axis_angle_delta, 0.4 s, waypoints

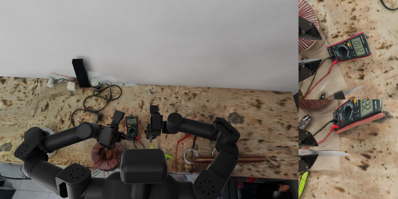R 328 -26 123, -2 13 -99, 7 -99 -13, 16. L 308 141 199, 31 -15 -94, -29 -96 6, 41. Camera -20 -27 1282, 46 2 -89, 6 -100 1

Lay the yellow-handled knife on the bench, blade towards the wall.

right position: 10.4 0.1 3.7; rotation: 0.11 -0.17 -0.98 23.2; gripper: 0.0
left position: 5.9 -7.5 1.2; rotation: 0.17 -0.82 -0.55 17.3; gripper: 4.5
